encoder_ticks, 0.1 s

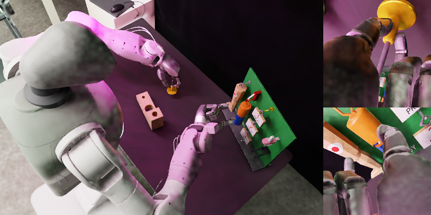R joints 20 -50 56 97 111 -1 1, 555 -288 194, 91 -38 13, -39 -92 3, 56, tips -55 -64 201, -51 -131 201, -26 -78 97, -6 -81 91, 13 -87 80. L joints 79 -25 -16 61 -95 1 15, 516 25 67, -13 -22 -97, 86 -51 0, 10, tips -46 88 189, -47 108 190, -28 80 95, -8 83 91, 11 89 81. Camera -20 -527 1156, 33 39 -86, 77 -64 0
2275,1474,2689,3153,3315,2031,2056,56,-55,-64,201,-51,-131,201,-26,-78,97,-6,-81,91,13,-87,80,2950,1767,1866,2742,964,2065,2217,10,-46,88,189,-47,108,190,-28,80,95,-8,83,91,11,89,81

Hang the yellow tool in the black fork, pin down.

2275,1474,2689,3153,3315,2031,2056,58,-55,-64,201,-51,-130,201,-26,-78,97,-6,-81,91,13,-87,80,2954,1764,1868,2747,967,2069,2215,0,-46,88,189,-47,108,190,-28,80,95,-8,83,91,11,89,81
